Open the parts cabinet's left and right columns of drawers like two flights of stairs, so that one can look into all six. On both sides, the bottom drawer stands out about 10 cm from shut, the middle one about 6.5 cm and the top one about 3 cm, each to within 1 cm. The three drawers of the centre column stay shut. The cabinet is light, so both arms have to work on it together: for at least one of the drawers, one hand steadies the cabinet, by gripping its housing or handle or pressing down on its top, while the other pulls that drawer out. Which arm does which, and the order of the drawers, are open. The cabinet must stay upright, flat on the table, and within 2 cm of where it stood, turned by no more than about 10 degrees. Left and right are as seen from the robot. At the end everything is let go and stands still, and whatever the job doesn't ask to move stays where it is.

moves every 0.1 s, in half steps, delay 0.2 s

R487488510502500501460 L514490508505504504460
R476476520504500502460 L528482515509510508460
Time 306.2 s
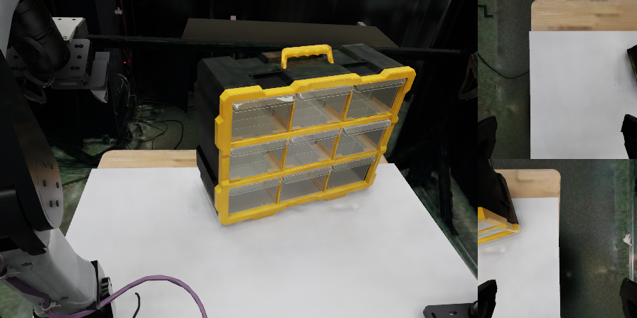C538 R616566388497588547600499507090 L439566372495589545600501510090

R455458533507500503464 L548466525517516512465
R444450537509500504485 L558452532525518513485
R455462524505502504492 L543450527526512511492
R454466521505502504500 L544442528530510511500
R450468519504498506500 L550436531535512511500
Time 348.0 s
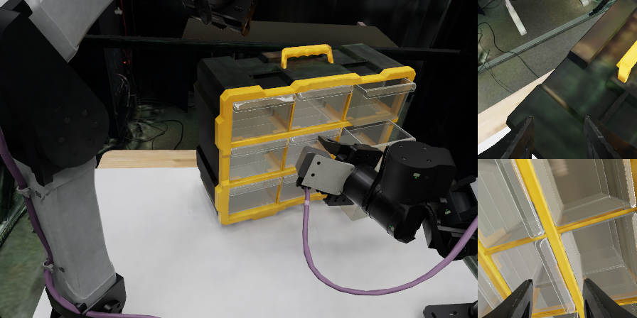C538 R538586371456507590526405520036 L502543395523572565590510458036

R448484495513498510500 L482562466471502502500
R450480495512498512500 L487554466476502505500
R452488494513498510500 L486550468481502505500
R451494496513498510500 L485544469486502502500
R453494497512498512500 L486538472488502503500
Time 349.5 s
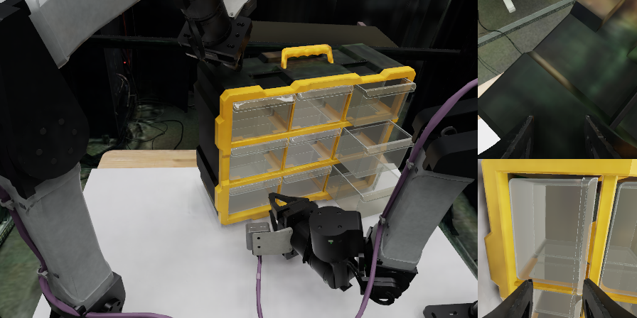C538 R523618370455515588489401512036 L500558394524579557591503458036

R469458517506498522500 L483538473482502505500
R470458519506498522500 L484538471482502507500
R470462519506498522500 L484538471482502507500
R473462517504496521500 L484538471482502507500
R474460510504496521500 L484538471482502507500
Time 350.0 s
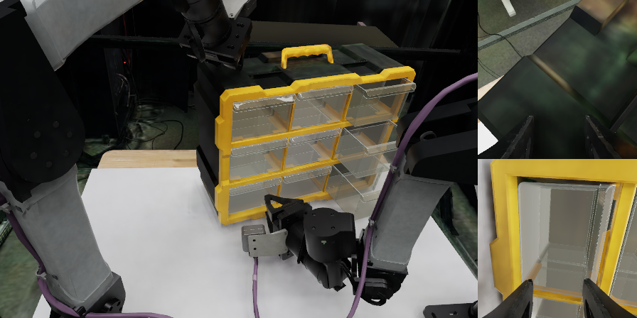C538 R521620371454515588488401511036 L500558394524577559591503458036

R475456507506498522500 L484538471482502507500
R476454505506498522500 L483538473482502507500
R476454505506498522500 L485538474482502507500
R479454504506498522500 L485536474481502509500
R479456504506498522500 L485536474483500510500
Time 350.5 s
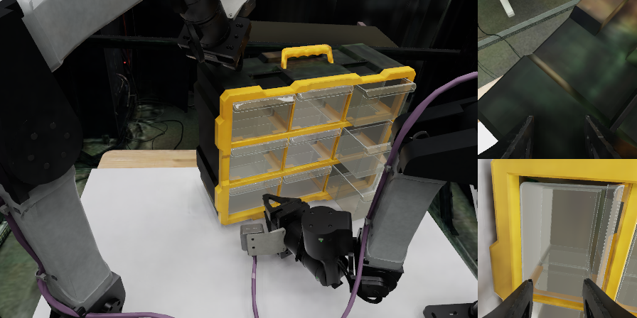C538 R521621373454516587487401511036 L500558394526577559591502458036

R479456504506498522500 L485536474483502510500
R479456504504498521500 L485536474483500510500
R479456504504498521500 L485536474483500510500
R479456504504498521500 L485536474481500509500
R479456504504498521500 L485536474481502509500
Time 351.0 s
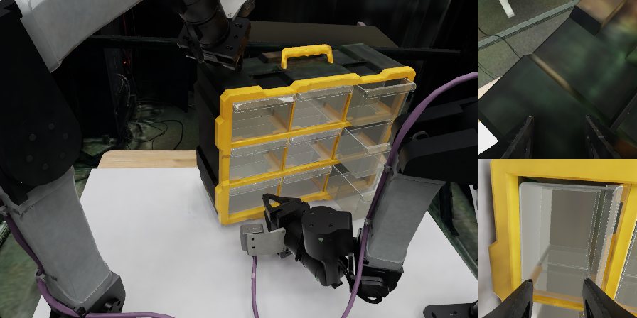C538 R521621373454515587487401510036 L500558394526577559591502458036

R479456504504498521500 L485536474483502510500
R479456504504498521500 L485536474483502510500
R481458505504500521500 L485536474483500510500
R488464503504500517500 L485536474481500509500
R494474504503500512500 L487536475481500509500
R497482501500500509500 L485536474481500509500
R497484501501500507500 L485536474483500510500
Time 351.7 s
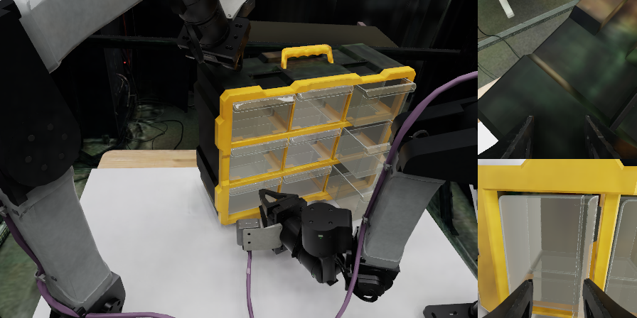C538 R518618373452512587492401509036 L500558394526577559591502458036

R499486502501500507500 L485536474483500510500
R499486502501500507500 L485536474483500510500
R499486502 L484536476480500511500
R499488502 L486536476480500511500
R499490502 L486534476483500510500
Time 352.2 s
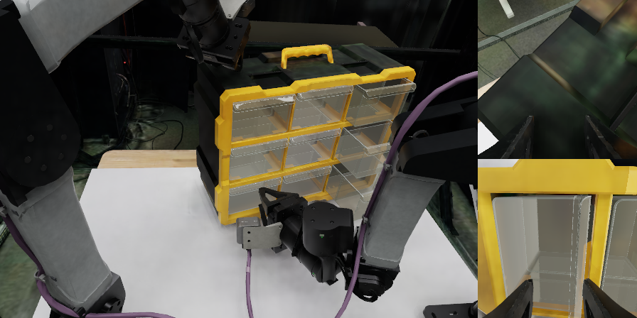C538 R518617373452510587495401509036 L500558394526576559591502458036

R499490502 L486534476483500510500
R499490502 L486534476483500510500
R499490502 L486534476483500510500
R499490502 L488534477483500510500
R501492503 L486534476483500510500
R499492502 L488534477483500510500
R500494500 L488534477483500510500
R500494500 L488534477483502510500
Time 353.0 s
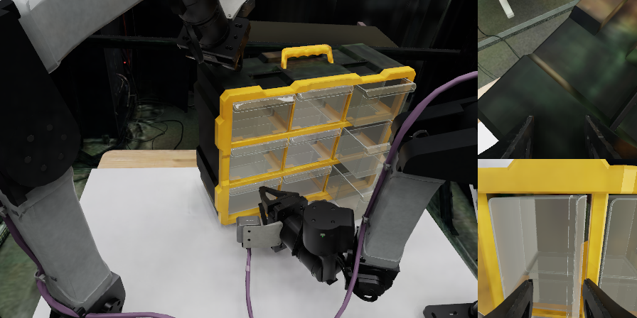C538 R518616373452510587496400509036 L500558394526576559591502458036

R500494500 L488534477483500510500
R494494515501504503495 L486534476483500510500
R487492529502508505495 L486534476483500510500
R486490533501508507492 L488534477483500510500
R488500527501506503492 L488534477483500510500
R496510514499504497492 L488534477483500510500
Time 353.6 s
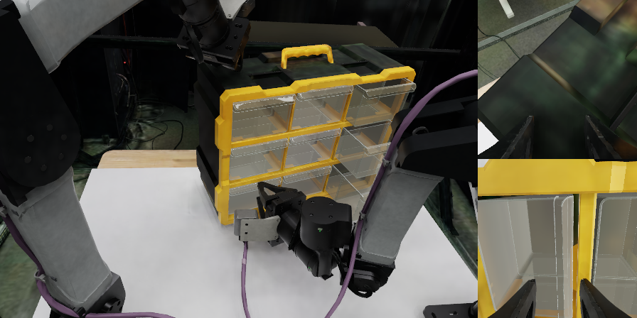C538 R517614375453508588499400508031 L500558394526576559591502458036

R496512514499504497492 L488534477483500510500
R499512513499504497492 L488534477483502510500
R499508513499504497492 L488534477483502510500
R500506511498502499492 L488534477483500510500
R500502511500502500494 L488534477483500510500
